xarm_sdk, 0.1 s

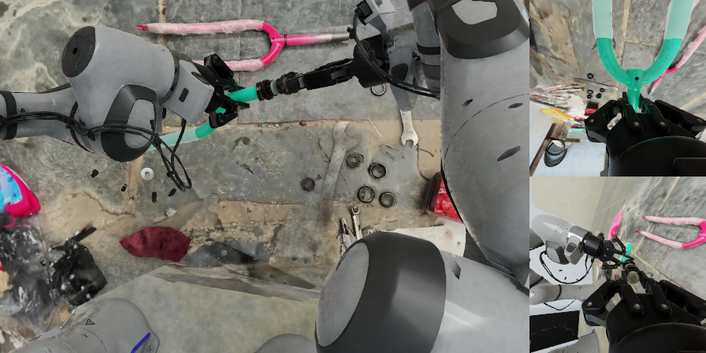R 537 -107 286, -23 87 -43, 47 -29 -84, 37. L 508 3 220, 12 -47 -87, 97 26 0, 26. Camera 325 -149 993, 5 10 -99, 17 -98 -9
right.set_servo_cartesian([536.5, -107.1, 285.8, -117.3, -20.0, 24.5])
right.set_gripper_position(350)
left.set_servo_cartesian([508.3, 3.2, 219.9, -179.9, 29.1, 104.8])
left.set_gripper_position(254)

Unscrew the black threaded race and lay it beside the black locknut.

right.set_servo_cartesian([537.1, -111.7, 287.9, -119.3, -28.5, 29.8])
right.set_gripper_position(2)
left.set_servo_cartesian([507.9, 2.4, 219.9, -179.9, 29.1, 104.8])
left.set_gripper_position(0)
